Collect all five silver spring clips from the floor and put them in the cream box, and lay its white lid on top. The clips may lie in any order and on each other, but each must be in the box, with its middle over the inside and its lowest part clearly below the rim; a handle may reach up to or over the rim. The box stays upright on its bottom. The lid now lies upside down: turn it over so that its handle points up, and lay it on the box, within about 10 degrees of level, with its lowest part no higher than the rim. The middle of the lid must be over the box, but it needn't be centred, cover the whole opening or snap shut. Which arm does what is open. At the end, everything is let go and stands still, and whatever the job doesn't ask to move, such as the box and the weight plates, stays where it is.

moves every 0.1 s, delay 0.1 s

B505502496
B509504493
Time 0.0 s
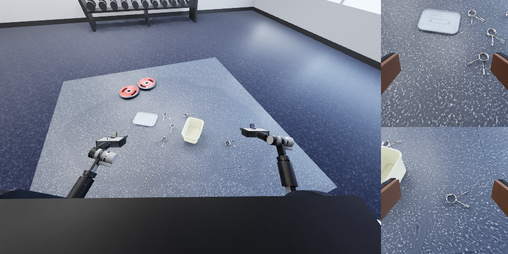C554 R611701391497569572600502502074e620660253 L379709375498567574600501502074e377663236 E500554

B514505490
B517507488
B518508487
B518508486
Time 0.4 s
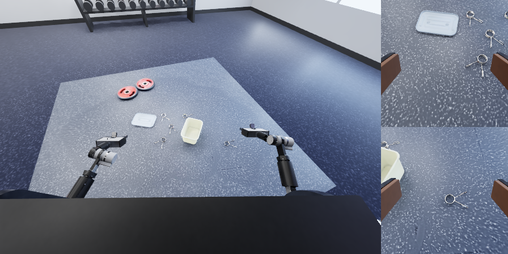C554 R615700394498569572600502502074e624660256 L383708379498567574600501502074e381662239 E500554

B518509486
B518509486
B518509486
B518509486
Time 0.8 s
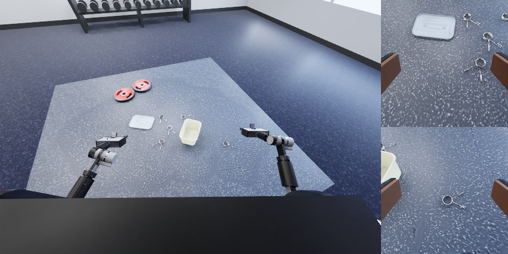C554 R607695395497569572600502502074e617655257 L375703378497567574600501503074e374657238 E500554

B518508486
B518508486
B518508487
B518509486
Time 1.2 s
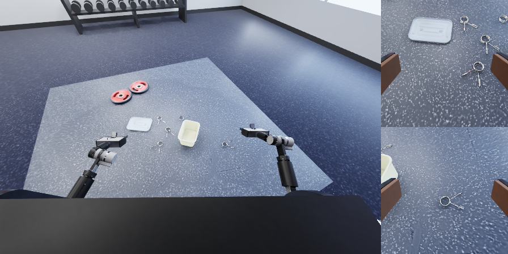C554 R612700395497569572600502503074e622660257 L379708376497567574600501503074e380662236 E500554

B518509486
B518509486
B518509486
B518509486
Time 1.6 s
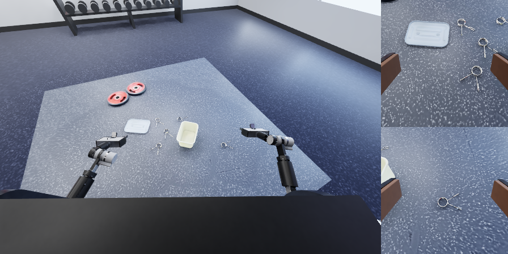C554 R616700391498569572600502501074e623659253 L383708378499567574600501501074e380661238 E500554

B518509486
B518508486
B518508486
B518508486
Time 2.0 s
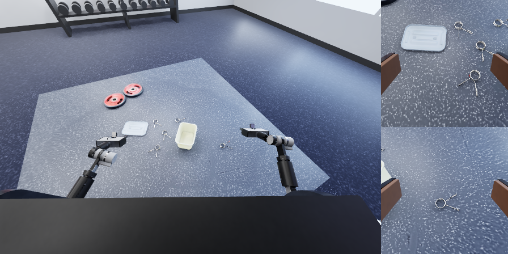C554 R613698393497569572600502502074e622657255 L380706377498567574600501502074e379660236 E500554

B518509486
B518509486
B518509487
B518509487
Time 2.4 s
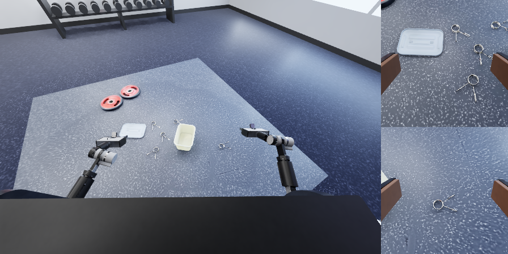C554 R614698393498569572600502501074e621658255 L381707380499567574600501501074e378660239 E500554

B518509486
B518509486
B518508486
B518508486
